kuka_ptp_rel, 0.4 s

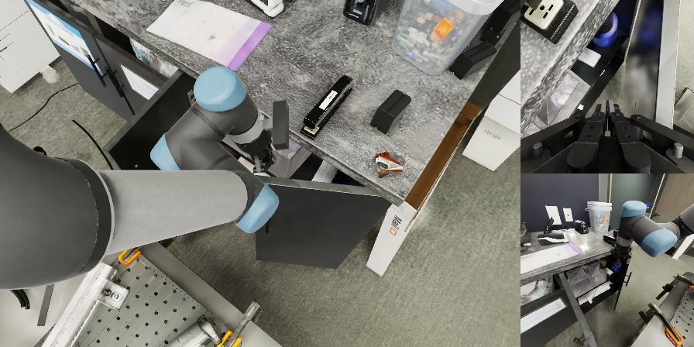R joints -187 -52 107 -161 -100 47, 654 10 -45, 24 -21 -95, -81 -58 -8, 1. Camera 319 -217 713, 35 26 -90, 60 -80 0

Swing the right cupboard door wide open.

PTP_REL {A1 -1.17, A2 -0.63, A3 3.29, A4 -2.71, A5 0.01, A6 -1.77}
GRIP(0.1)
